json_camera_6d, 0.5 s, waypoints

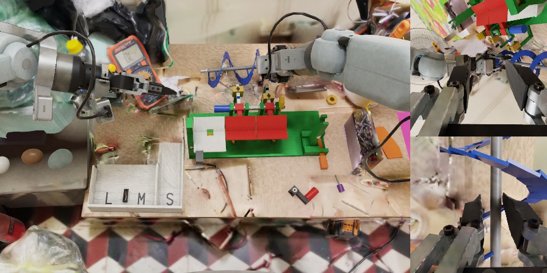R 150 -190 985, -38 -9 92, -9 -99 -13, 21. L -77 -91 728, 87 11 48, -47 -13 87, 35. Camera 844, -1 -44 -90
{"right": {"position": [0.150, -0.190, 0.985], "rotation": [-0.922, 0.129, -0.365, -0.086, -0.987, -0.132], "gripper": 0.021}, "left": {"position": [-0.077, -0.091, 0.728], "rotation": [-0.157, 0.986, 0.062, -0.468, -0.130, 0.874], "gripper": 0.035}}

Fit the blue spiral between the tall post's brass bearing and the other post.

{"right": {"position": [0.150, -0.193, 0.971], "rotation": [-0.921, 0.132, -0.367, -0.087, -0.987, -0.135], "gripper": 0.000}, "left": {"position": [-0.077, -0.091, 0.727], "rotation": [-0.156, 0.986, 0.063, -0.468, -0.130, 0.874], "gripper": 0.036}}
